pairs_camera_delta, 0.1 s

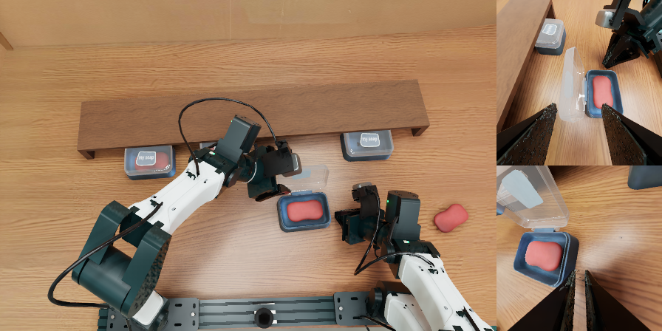R 226 121 887, -45 -18 87, 89 -12 44, 9. L 81 30 840, 73 19 66, 12 91 -39, 58. Camera 903, -1 -35 -94

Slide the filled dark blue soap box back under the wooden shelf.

R: position x=+3 y=-7 z=-3 rotation rx=+1.7 ry=+1.6 rz=-0.1 grip=-9 | L: position x=+1 y=+46 z=+1 rotation rx=+13.4 ry=-4.3 rz=+0.0 grip=+1
